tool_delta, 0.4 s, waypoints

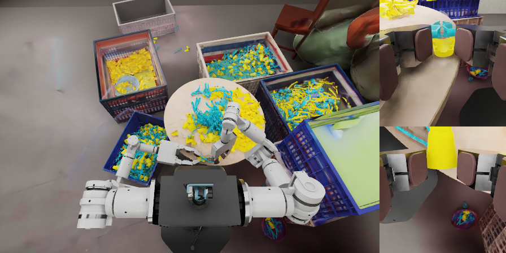R 189 1296 424, 3 100 -5, 83 1 56, 33. L 50 1335 442, 98 17 -14, -14 0 -99, 28. Camera 1354, -1 89 46, 100 1 0

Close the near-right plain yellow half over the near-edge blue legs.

R548450491498507441499 L500500500500500500500
